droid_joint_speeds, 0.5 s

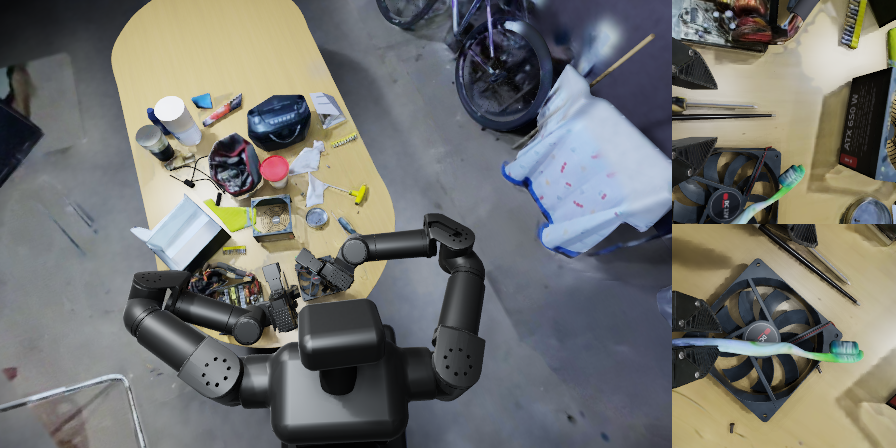R joints -75 -24 97 -113 -136 51 -66, 264 26 76, 6 13 -99, 82 -57 -2, 13. L joints -79 57 -136 -155 104 -37 90, 231 173 99, 36 11 -93, 28 -96 0, 45. Camera 71 -3 1251, 32 0 -95, -3 -100 -1

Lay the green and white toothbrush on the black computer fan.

[0.00, 0.01, 0.02, -0.05, 0.05, 0.08, 0.04, 1.00, 0.00, 0.00, 0.00, 0.00, 0.00, 0.00, 0.00, 0.58]
